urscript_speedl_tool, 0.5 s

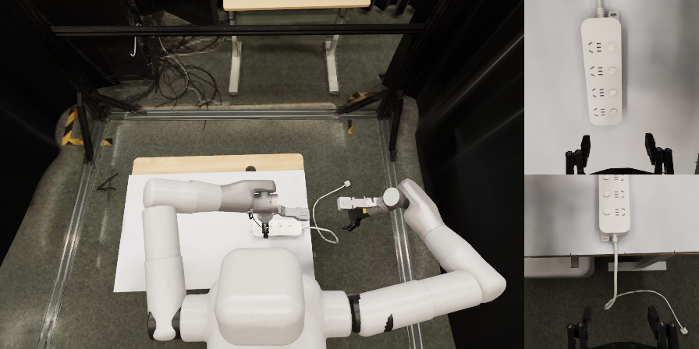R 317 1196 330, -50 87 -1, -2 0 100, 69. L 16 1197 302, 2 100 -1, 3 -1 -100, 69. Camera 1368, 0 92 39, 100 0 0

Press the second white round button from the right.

speedl(in_tool([0.000, 0.000, 0.000, 0.00, 0.00, 0.00]), a=5) # right
rq_move(0) # right
speedl(in_tool([0.001, -0.001, 0.000, 0.01, -0.01, 0.00]), a=5) # left
rq_move(0) # left
